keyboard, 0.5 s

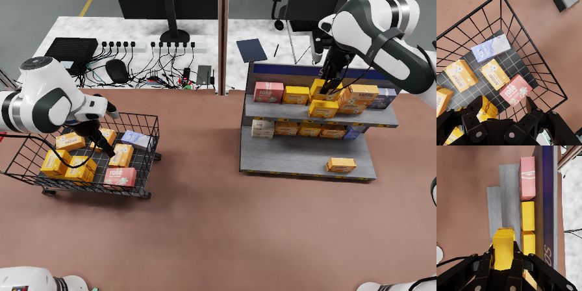R 357 603 620, -5 100 -1, 11 2 99, 34. L -385 727 449, 9 100 -5, 73 -9 -68, 89. Camera 1011, 0 84 54, 100 0 0

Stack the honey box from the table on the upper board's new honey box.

R> d1 f21 w1 x34 L> a58 f12 w7 k4 q18 j5
